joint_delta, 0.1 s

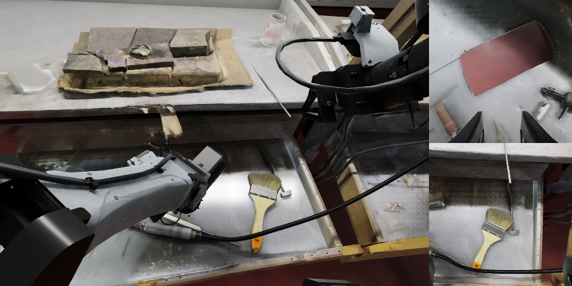R joints -13 77 98 -84 -6 -12, 275 -275 368, 46 1 -89, 1 -100 0, 98. L joints -48 112 66 -43 -36 -83, 297 47 82, 44 39 -81, 59 -81 -6, 29. Camera 57 -2 622, 55 -20 -81, -20 -97 10

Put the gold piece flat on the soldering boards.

L468537535486508429501
